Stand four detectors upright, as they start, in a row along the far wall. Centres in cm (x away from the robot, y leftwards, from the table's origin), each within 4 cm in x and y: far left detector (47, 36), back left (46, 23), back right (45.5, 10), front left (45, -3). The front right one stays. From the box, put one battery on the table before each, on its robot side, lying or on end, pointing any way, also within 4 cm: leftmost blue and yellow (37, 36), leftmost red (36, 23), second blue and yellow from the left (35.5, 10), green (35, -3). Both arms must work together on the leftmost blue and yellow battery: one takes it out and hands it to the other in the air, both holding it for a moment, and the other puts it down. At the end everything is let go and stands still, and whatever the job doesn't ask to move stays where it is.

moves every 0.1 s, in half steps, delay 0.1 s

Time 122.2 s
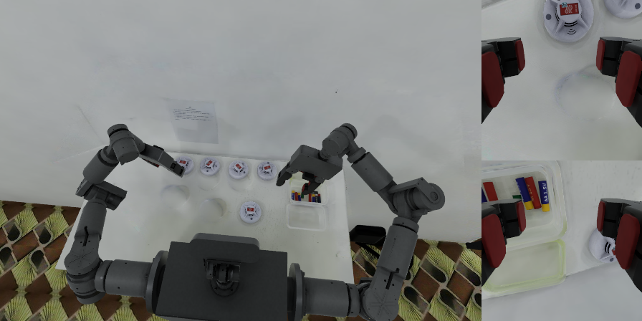C558 R563799404476597506406476523106e627706342 L422793424514595527588500453106e368738370

R512490497499500494500
R524498496499500490500
R526498498497500488500
R522498498497500488500
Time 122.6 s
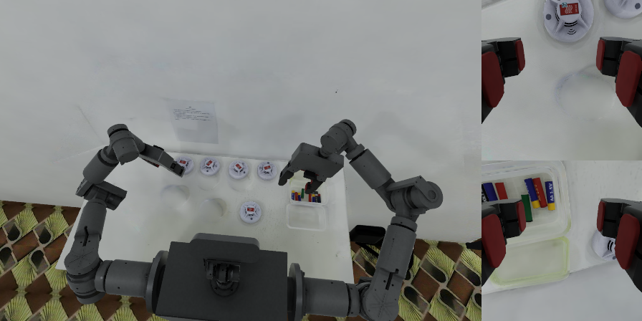C558 R566797404481598505405480523106e624704343 L422793424514595527588500453106e368738370

R518500498497498490500
R518500498497498492500
R516500496499500494500
R514500497499500494500
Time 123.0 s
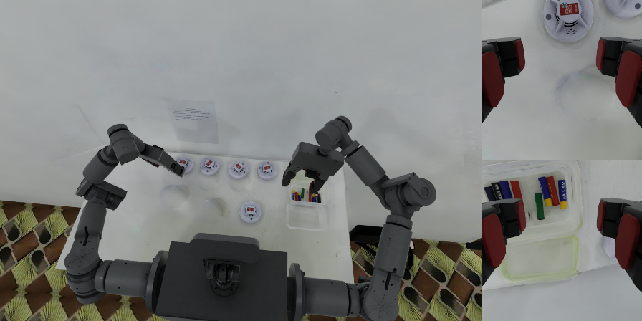C558 R570797404487599503403487523106e620702344 L422793424514595527588500453106e368738370

R514502499497500494500
R514502499497500494500
R510502499
R510502499500500496500
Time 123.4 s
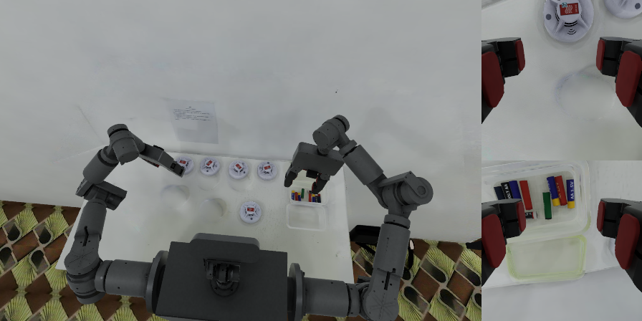C558 R573797403491600502403491523106e618702345 L422793424514595527588500453106e368738370

R508502499499500494500
R508502499
R506502499
R508502499500500498500
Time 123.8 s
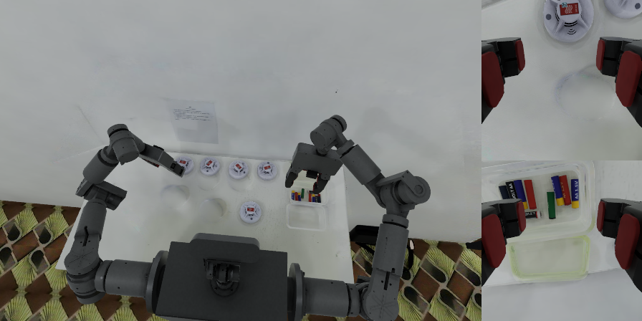C558 R574797403494600501403494522106e616701345 L422793424514595527588500453106e368738370

R506502499
R506500499500500496500
R506500499
R504502500
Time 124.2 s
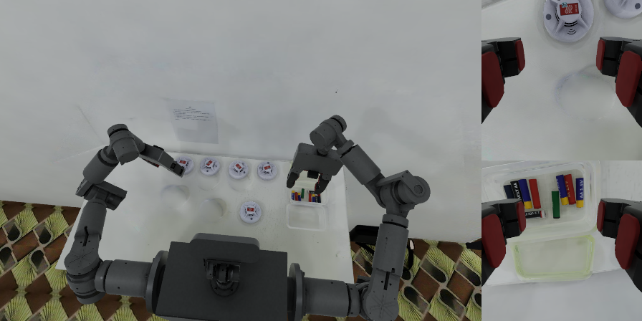C558 R576798403496600501403496523106e616701345 L422793424514595527588500453106e368738370

R504502500500500498500
R504500500
R506500499498500498500
R506502499
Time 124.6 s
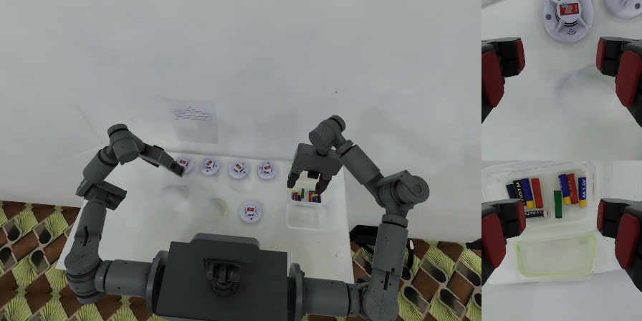C558 R577798403497600501403497523106e616701346 L422793424514595527588500453106e368738370

R504502500500500496500
R504500500
R504500500
hold
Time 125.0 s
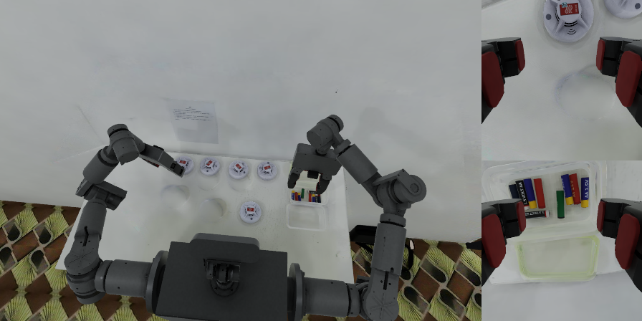C558 R577798403499600500403499523106e614701346 L422793424514595527588500453106e368738370

hold
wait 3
R490498497501500506500
R477494494503500514500
R475494490504500518500
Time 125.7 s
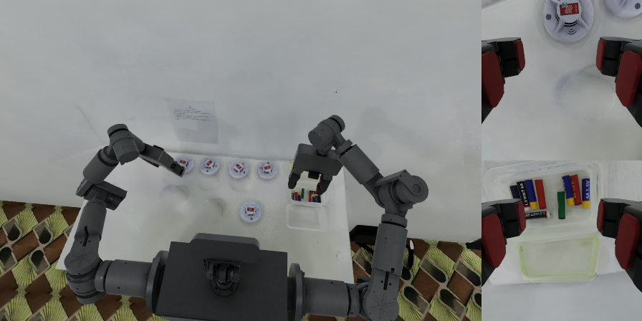C558 R577798402497600501403497523106e617701345 L422793424514595527588500453106e368738370

R477494492504500516500
R477496494503500514500
R475498494504500516500
R473498493504502518500
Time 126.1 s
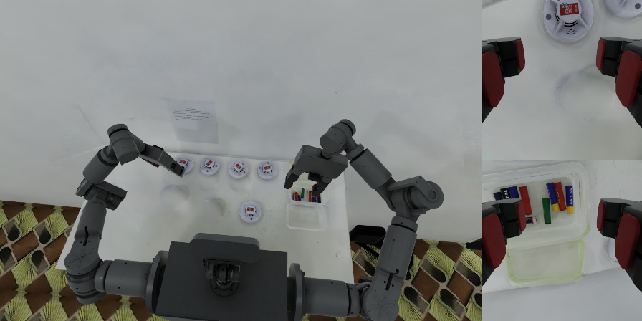C558 R572797400485599503404485522106e626703342 L422793424514595527588500453106e368738370

R475498492504502518500
R485510495503500512500
R494524499
R496528498
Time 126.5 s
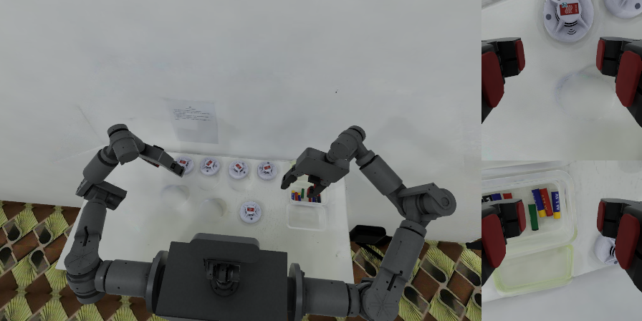C558 R567798399475597506406475522106e633705339 L422793424514595527588500453106e368738370

R498528498
R498528500
R500524500
R502520500
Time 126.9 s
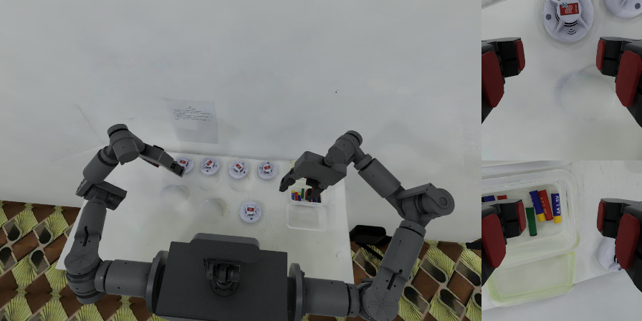C558 R567803399475597506406475522106e634708339 L422793424514595527588500453106e368738370

R502520500
R506516499
R508510499
R510504499
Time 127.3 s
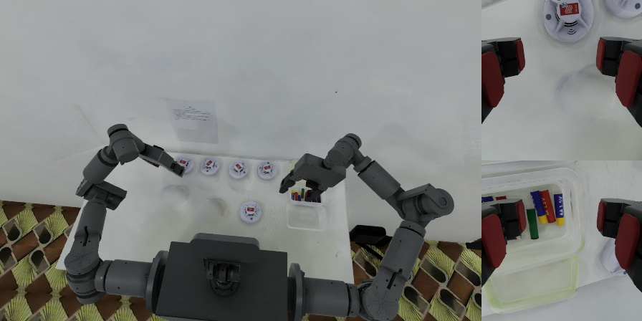C558 R567807399475597506406474522106e635710339 L422793424514595527588500453106e368738370

R512504497
R506492497
R500478500
R496472500
